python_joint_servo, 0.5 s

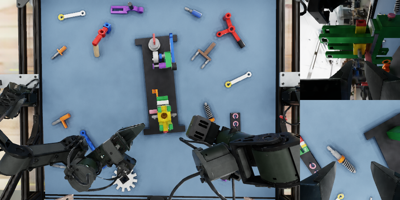R joints 19 96 81 -69 -3 -47, -108 -159 155, -7 9 -99, 40 92 6, 45. L joints -34 118 44 74 -71 91, -85 48 150, 59 -81 1, 0 0 -100, 16. Camera 4 2 697, -2 3 -100, 0 -100 -3
right.servo_j([0.325, 1.670, 1.406, -1.210, -0.047, -0.819])
right.gripper.move(0.045)
left.servo_j([-0.602, 2.057, 0.760, 1.290, -1.235, 1.583])
left.gripper.move(0.016)

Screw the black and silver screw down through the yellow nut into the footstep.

right.servo_j([0.722, 1.870, 1.220, -1.121, 0.350, -1.020])
right.gripper.move(0.046)
left.gripper.move(0.015)
